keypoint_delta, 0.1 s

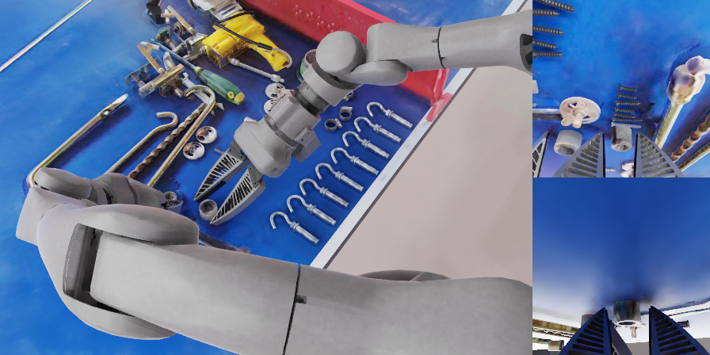R -97 1036 667, -67 62 -42, 53 0 -85, 45. L -173 1029 674, 28 79 55, -89 0 46, 35. Camera 1055, 0 82 57, 100 0 0

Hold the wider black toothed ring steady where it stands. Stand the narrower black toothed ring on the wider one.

R500500500498500504502500496 L500499502497499502505500499
